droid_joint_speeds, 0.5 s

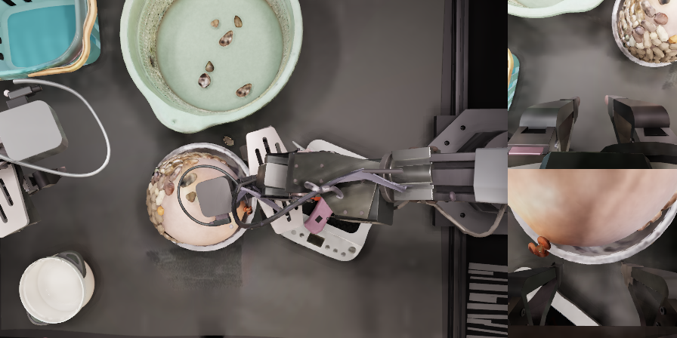R joints 1 6 35 10 31 -24, -17 -92 47, -11 34 -93, 95 30 0, 65. L joints -3 -14 21 8 74 -31, 20 165 215, 8 -16 -98, -90 -43 -1, 27. Camera 22 -132 689, -3 8 -100, 0 -100 -8

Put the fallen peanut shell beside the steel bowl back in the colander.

[0.02, 0.09, -0.12, -0.02, 0.03, 0.04, 0.01, 0.00, 0.00, 0.00, 0.00, 0.00, 0.00, 0.58]
